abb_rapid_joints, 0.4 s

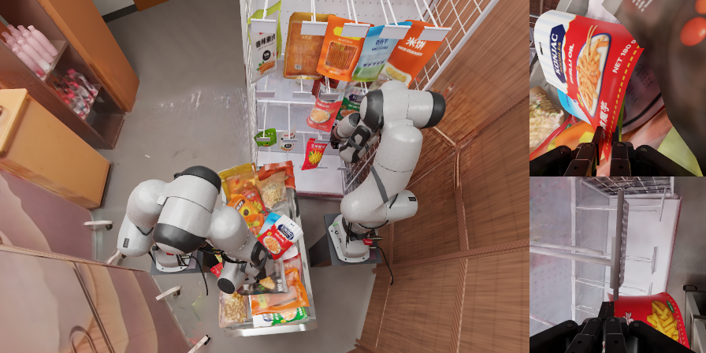R joints 3 25 -14 -146 -49 194 132, 495 -406 117, 32 2 -95, -95 4 -32, 2. L joints -99 30 -11 -147 97 138 -83, -43 29 53, 52 -32 -80, -67 43 -61, 13. Camera -244 9 1275, 42 -3 -91, -5 -100 1
T_ROB_R: MoveAbsJ [2.6,25.5,-13.6,-146.0,-48.6,193.9,131.7], vmax, fine, tool0;
T_ROB_R: g_MoveTo 2.0;
T_ROB_L: MoveAbsJ [-99.2,29.7,-11.1,-147.1,96.9,138.0,-82.6], vmax, fine, tool0;
T_ROB_L: g_MoveTo 12.9;

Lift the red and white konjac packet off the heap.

T_ROB_R: MoveAbsJ [2.5,25.9,-13.5,-145.6,-48.6,194.0,131.8], vmax, fine, tool0;
T_ROB_R: g_MoveTo 1.5;
T_ROB_L: g_MoveTo 0.3;
